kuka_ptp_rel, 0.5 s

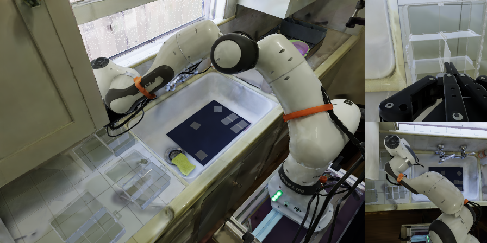R joints 2 54 34 -79 -37 130 43, 678 335 97, 10 4 -99, -2 100 4, 1. Camera -49 565 868, 51 -46 -73, -67 -74 0

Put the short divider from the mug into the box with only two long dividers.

PTP_REL {A1 0.04, A2 0.25, A3 -0.16, A4 -0.25, A5 -0.25, A6 0.51, A7 0.21}
GRIP(0.0)
